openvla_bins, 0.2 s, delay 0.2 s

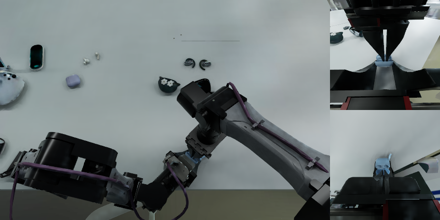R 89 129 667, 2 47 88, 71 62 -34, 3. L 84 144 691, 69 -61 37, 72 62 -32, 45. Camera 706, -1 -45 -89

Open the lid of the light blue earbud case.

128 128 128 128 128 128 9 128 128 128 128 128 128 82
